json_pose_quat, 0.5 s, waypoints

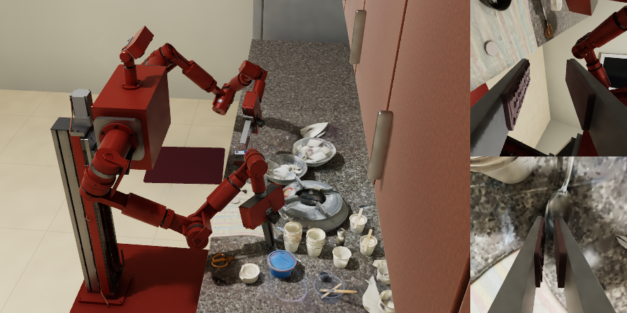R 472 -233 20, 21 -15 -96, -58 -81 0, 7. L 359 68 193, -15 -88 -44, -8 -43 90, 30. Camera 495 -1560 1254, -8 82 -56, 99 10 0
{"right": {"position": [0.472, -0.233, 0.020], "rotation": [0.040, 0.944, -0.304, 0.127], "gripper": 0.007}, "left": {"position": [0.359, 0.068, 0.193], "rotation": [0.526, 0.846, -0.074, -0.040], "gripper": 0.030}}

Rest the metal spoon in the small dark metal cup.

{"right": {"position": [0.459, -0.236, 0.019], "rotation": [0.034, 0.958, -0.256, 0.127], "gripper": 0.002}, "left": {"position": [0.359, 0.068, 0.192], "rotation": [0.527, 0.845, -0.074, -0.040]}}
